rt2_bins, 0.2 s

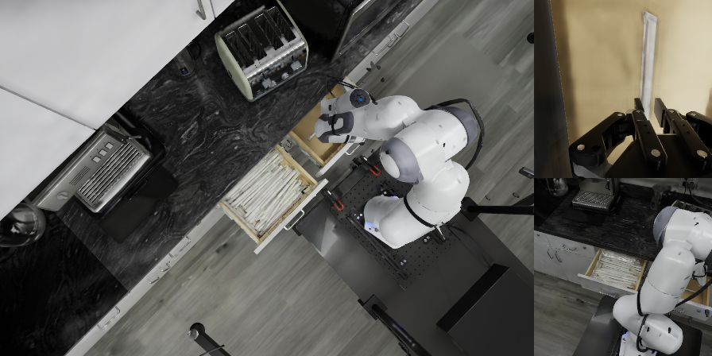R 432 -147 -109, 14 -1 -99, -99 -3 -14, 21. Camera 342 318 1239, 7 -6 -100, -70 -72 0

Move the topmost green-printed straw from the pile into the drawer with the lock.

0 123 140 158 128 131 129 194
